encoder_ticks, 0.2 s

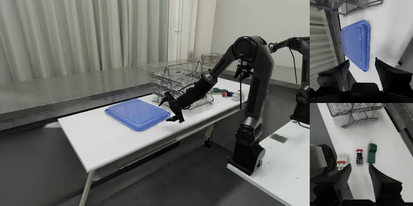R joints -21 107 -79 38 62 -107, 410 -330 141, 35 44 -83, 90 -40 17, 47. L joints 9 94 -34 1 -14 89, 377 355 84, 75 13 -65, -64 -9 -76, 76. Camera -235 875 472, 74 -55 -39, -60 -80 0
1813,3260,1145,2486,2758,826,47,2154,3122,1664,2063,1884,3060,76

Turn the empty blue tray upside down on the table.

done
